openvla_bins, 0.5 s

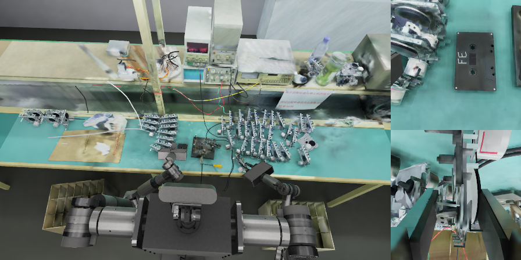R 302 215 1361, -42 -24 87, -82 51 -25, 24. L -117 115 1362, 4 -16 99, 100 4 -4, 77. Camera 1351, 0 -52 -86

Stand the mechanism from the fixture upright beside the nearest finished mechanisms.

127 128 128 129 128 128 146 128 128 128 128 128 128 245
